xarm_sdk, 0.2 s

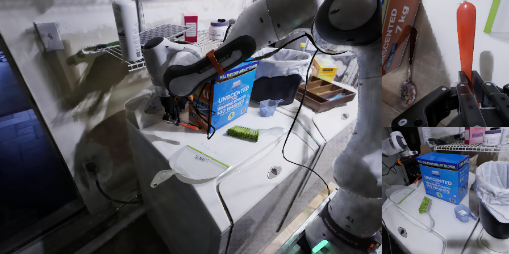R 609 166 95, 7 -26 -96, -48 83 -26, 13. Camera 11 535 570, 65 -48 -58, -59 -81 1
arm.set_servo_cartesian([608.7, 166.0, 95.2, -164.7, -3.7, -150.8])
arm.set_gripper_position(126)

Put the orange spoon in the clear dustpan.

arm.set_servo_cartesian([546.0, 159.9, 101.6, -163.7, -3.2, -148.5])
arm.set_gripper_position(1)
